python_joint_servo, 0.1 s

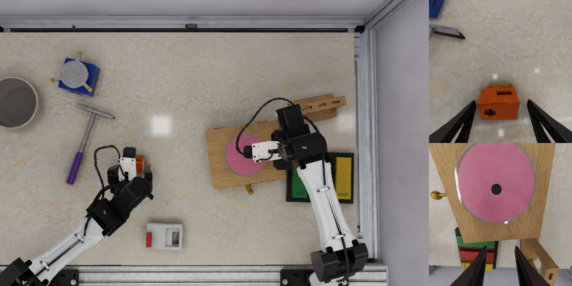R joints 16 118 109 -79 -6 -79, 388 -278 132, 1 10 -99, 100 8 2, 44. L joints -47 109 61 -12 -24 -35, 339 132 31, 60 -6 -79, -10 -100 0, 80. Camera 355 -94 1230, 5 -1 -100, 0 -100 1
right.servo_j([0.274, 2.059, 1.902, -1.370, -0.097, -1.380])
right.gripper.move(0.044)
left.servo_j([-0.827, 1.895, 1.059, -0.215, -0.418, -0.617])
left.gripper.move(0.080)

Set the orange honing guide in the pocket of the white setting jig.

right.servo_j([0.277, 2.092, 1.957, -1.412, -0.128, -1.451])
right.gripper.move(0.043)
left.gripper.move(0.079)
